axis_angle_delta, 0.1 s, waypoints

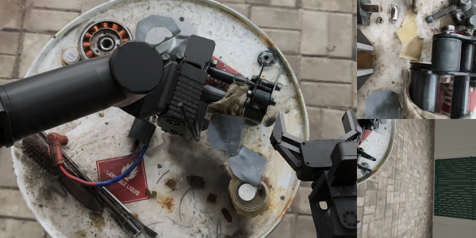R 467 -226 159, 95 15 -27, 15 -99 -2, 107. L 439 -10 34, -1 0 -100, -19 -98 1, 26. Camera 211 -27 933, 27 3 -96, 11 -99 0

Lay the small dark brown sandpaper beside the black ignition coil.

left position: 2.6 1.8 -0.1; rotation: 0.00 -0.09 -1.00 9.9; gripper: 1.2
